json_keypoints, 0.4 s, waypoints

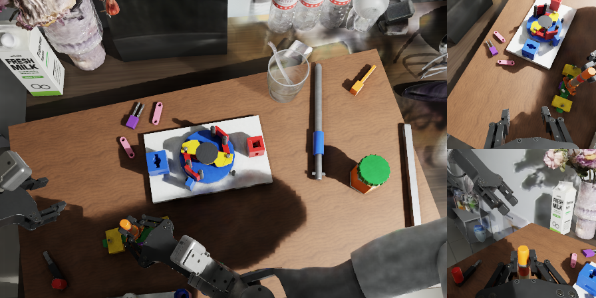R 343 148 206, 69 72 -1, 72 -69 0, 16. L 420 264 237, 32 -59 -74, -88 -47 -1, 47. Camera 169 19 1042, 31 -7 -95, -23 -97 0
{"right": {"points": [260.4, 61.3, 206.8, 330.3, 160.5, 206.1, 356.4, 135.6, 206.2]}, "left": {"points": [381.9, 335.2, 326.0, 390.4, 248.8, 236.6, 449.7, 280.1, 237.2]}}

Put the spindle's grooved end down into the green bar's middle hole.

{"right": {"points": [261.5, 61.2, 201.2, 336.0, 155.8, 200.5, 351.2, 141.5, 200.6]}, "left": {"points": [381.9, 335.2, 326.0, 390.9, 249.1, 236.6, 449.2, 279.9, 237.2]}}
